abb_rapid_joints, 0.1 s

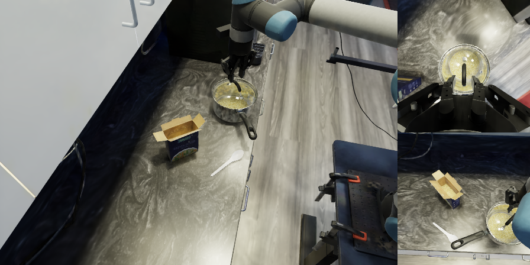R joints -215 -63 73 -99 -90 12, 629 -284 185, 0 0 -100, -74 -68 0, 36. Camera 579 513 836, 14 -61 -78, -97 -23 0
MoveAbsJ [-215.5,-63.4,72.6,-99.1,-90.1,12.0], vmax, fine, tool0;
g_MoveTo 35.7;

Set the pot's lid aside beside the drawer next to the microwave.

MoveAbsJ [-215.5,-63.1,75.0,-101.7,-90.1,11.3], vmax, fine, tool0;
